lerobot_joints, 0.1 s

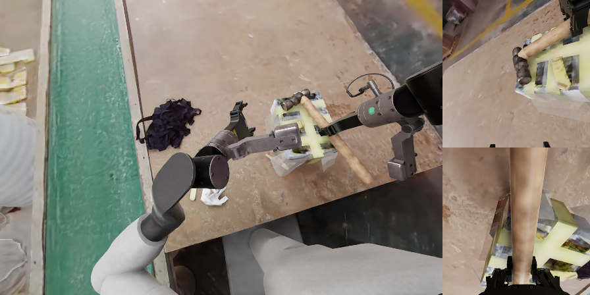R joints 135 48 -125 -121 -7 -41 58, 360 -145 301, 25 8 -97, -33 94 -1, 24. L joints -30 48 29 -133 7 50 -49, 429 69 311, 64 -53 -56, -74 -21 -64, 69. Camera 186 164 778, 34 -1 -94, -17 -98 -5
{"right_j1.pos": 135.3, "right_j2.pos": 48.0, "right_j3.pos": -124.8, "right_j4.pos": -120.5, "right_j5.pos": -6.9, "right_j6.pos": -41.1, "right_j7.pos": 58.2, "right_grip.pos": 35, "left_j1.pos": -29.7, "left_j2.pos": 47.9, "left_j3.pos": 29.1, "left_j4.pos": -132.6, "left_j5.pos": 7.3, "left_j6.pos": 50.2, "left_j7.pos": -49.1, "left_grip.pos": 98}

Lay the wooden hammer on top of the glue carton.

{"right_j1.pos": 134.7, "right_j2.pos": 48.0, "right_j3.pos": -124.9, "right_j4.pos": -120.9, "right_j5.pos": -7.5, "right_j6.pos": -40.5, "right_j7.pos": 57.8, "right_grip.pos": 0, "left_j1.pos": -29.7, "left_j2.pos": 47.9, "left_j3.pos": 29.1, "left_j4.pos": -132.6, "left_j5.pos": 7.3, "left_j6.pos": 50.2, "left_j7.pos": -49.1, "left_grip.pos": 100}
